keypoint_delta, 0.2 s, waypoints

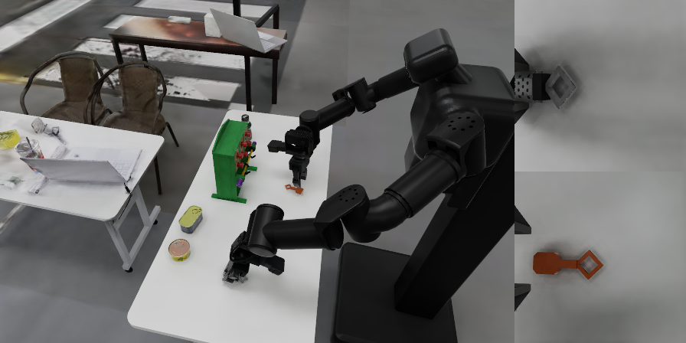R 178 973 970, 11 99 -8, 48 2 88, 46. L -93 1024 579, -42 91 5, -11 0 -99, 28. Camera 1042, 0 69 73, 100 0 0

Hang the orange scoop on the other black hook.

R501505503510498491516497498 L500500500503500527497500473
